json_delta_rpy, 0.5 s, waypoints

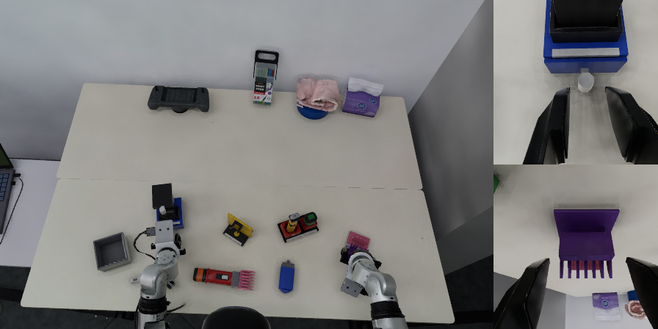R 309 -320 58, 48 -19 -86, 36 93 0, 64. L 340 214 40, 70 12 -71, 17 -98 1, 29. Camera 26 -6 1099, 47 1 -88, 4 -100 1

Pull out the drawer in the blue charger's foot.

{"right": {"position": {"x": 0.1, "y": 0.1, "z": 0.1}, "rotation": {"roll": 0.0, "pitch": 0.1, "yaw": 0.0}, "grip": 0.80}, "left": {"position": {"x": 15.4, "y": 3.6, "z": -15.4}, "rotation": {"roll": 0.1, "pitch": 0.0, "yaw": 0.1}, "grip": 0.34}}
